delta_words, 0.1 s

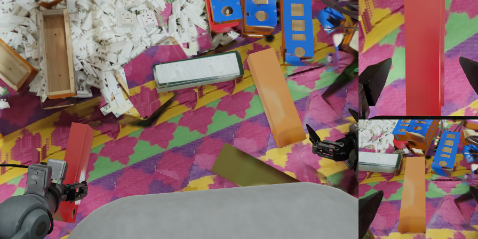R 330 967 227, -27 58 77, 94 0 34, 101. L -277 1125 102, 5 94 34, 99 0 -15, 81. Camera 1201, 0 97 22, 100 0 0

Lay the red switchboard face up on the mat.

L down 6 tipaway 0 close 2
